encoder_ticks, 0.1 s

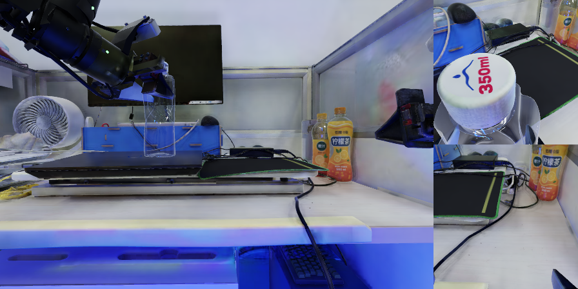R joints 6 2 0 -9 3 2, 242 -282 143, 97 7 -23, 7 -100 -3, 88. L joints -32 76 40 18 1 2, 365 89 221, 81 -50 -30, -53 -85 -1, 51. Camera -35 -22 143, 100 1 -4, 1 -100 -1
2120,2075,2053,1941,2078,2076,88,1685,2911,2509,2257,2054,2072,51

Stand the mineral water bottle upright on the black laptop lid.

2120,2075,2053,1941,2078,2076,88,1729,2980,2637,2230,2041,2072,11
